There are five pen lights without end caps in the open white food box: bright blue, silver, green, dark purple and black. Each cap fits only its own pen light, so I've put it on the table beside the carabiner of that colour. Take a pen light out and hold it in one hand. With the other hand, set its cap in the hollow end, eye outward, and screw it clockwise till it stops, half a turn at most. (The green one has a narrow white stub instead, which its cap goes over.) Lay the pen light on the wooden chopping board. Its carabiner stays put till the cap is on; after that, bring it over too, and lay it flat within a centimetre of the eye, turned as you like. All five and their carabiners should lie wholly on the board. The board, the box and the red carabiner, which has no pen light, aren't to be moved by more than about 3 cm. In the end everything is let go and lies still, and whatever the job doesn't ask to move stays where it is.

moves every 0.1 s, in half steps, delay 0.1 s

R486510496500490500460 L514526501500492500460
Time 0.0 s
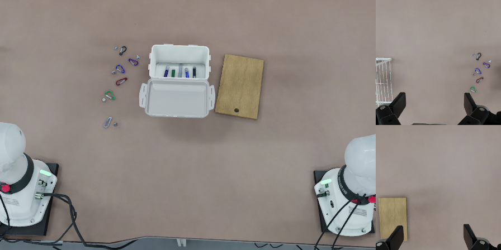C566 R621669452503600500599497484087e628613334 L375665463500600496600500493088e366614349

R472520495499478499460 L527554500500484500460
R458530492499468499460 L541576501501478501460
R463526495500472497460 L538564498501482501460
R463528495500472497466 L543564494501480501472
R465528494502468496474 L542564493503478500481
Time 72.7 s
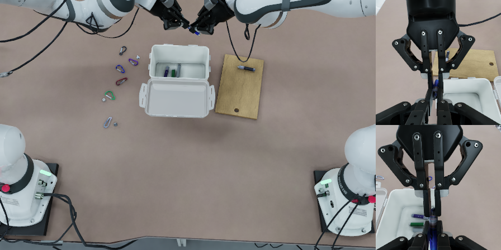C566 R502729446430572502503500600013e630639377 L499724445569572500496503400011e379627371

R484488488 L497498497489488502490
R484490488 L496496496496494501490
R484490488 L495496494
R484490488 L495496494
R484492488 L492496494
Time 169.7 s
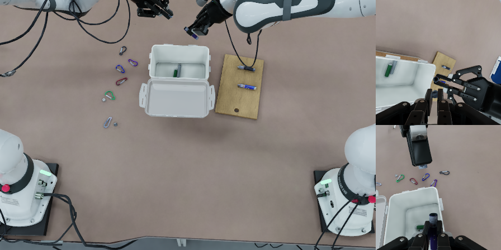C566 R500730444435576502515510598013e632642379 L486712445569572495570435529012e381619356

R499488499512484511490 L507512499499488496490
R497488497512484511490 L510516502502490496490
R499488499512484511490 L511518504502490496490
R500488497511484509490 L514520504502490496490
R501488499511484509490 L515522505500490494490
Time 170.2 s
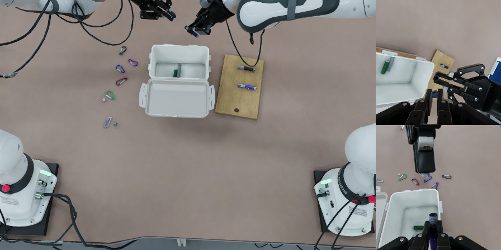C566 R500729445432573502507503600013e635644380 L488713444569573496570435531012e382619356

R500490497508488509490 L511518506500492494490
R499492496505490509490 L507514507500492494490
R499492496504494507490 L504508510502492496490
R496494496502494506490 L504504510503492495490
R496494496502496506490 L505504512503492495490
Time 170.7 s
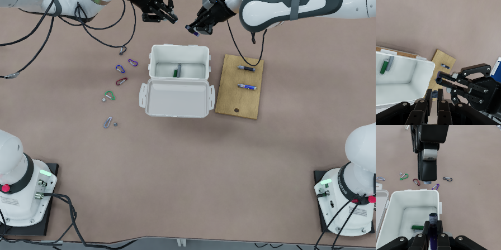C566 R501728445431572502504501600013e637645381 L489715443569573495570436531012e382619357

R496494496501496504490 L504504510503492495490
R497494497 L501506507502494496490
R500496497 L500508503
L497506500
hold
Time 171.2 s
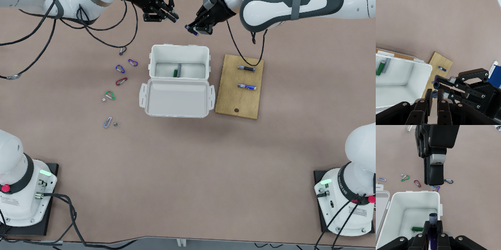C566 R500727444430571502502500600013e637646381 L490716445570571499567434534012e383620357

hold
hold
hold
hold
hold
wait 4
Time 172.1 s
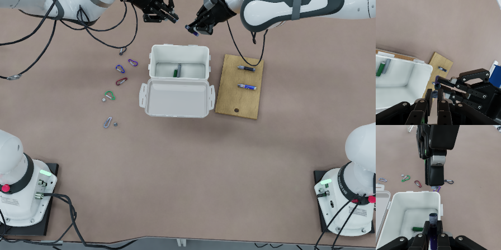C566 R500727444429571501502500600013e638646382 L490716445570571499567434533012e383620357

hold
hold
hold
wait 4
L499498499470470500490
L499498499440440502490
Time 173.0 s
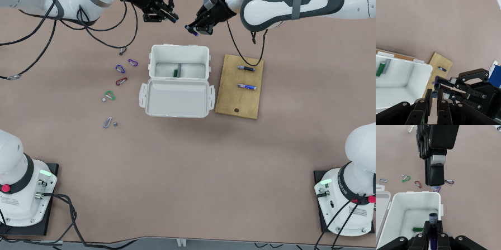C566 R500727444429571501502500600013e638646382 L490715445571571499566434536012e383620357

L497500500416416502490
L496500498403406503490
L509508495422424502490
L518512490443446502490
L526516487463466501490
